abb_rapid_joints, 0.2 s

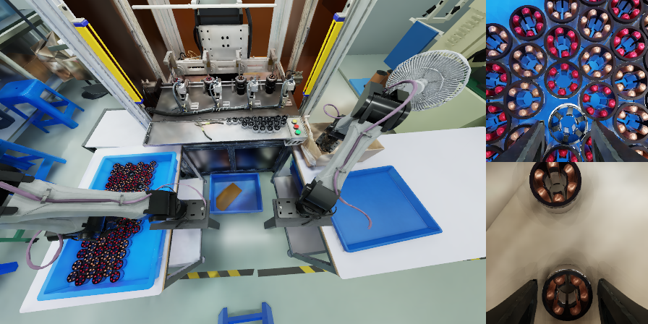R joints -34 139 69 4 6 12, 373 -497 -107, 28 -31 -91, -73 -68 0, 46. L joints 101 123 32 28 20 32, -5 561 -83, 26 48 -84, 90 -44 2, 35. Camera -87 0 565, 47 -1 -88, -2 -100 1
T_ROB_R: MoveAbsJ [-33.5,138.8,69.1,3.9,5.7,12.5], vmax, fine, tool0;
T_ROB_R: g_MoveTo 46.1;
T_ROB_L: MoveAbsJ [100.6,123.5,32.3,27.8,19.9,31.8], vmax, fine, tool0;
T_ROB_L: g_MoveTo 34.7;

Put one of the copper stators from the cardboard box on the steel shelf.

T_ROB_R: g_MoveTo 45.3;
T_ROB_L: MoveAbsJ [100.5,123.6,32.9,28.0,19.8,31.8], vmax, fine, tool0;
T_ROB_L: g_MoveTo 34.2;
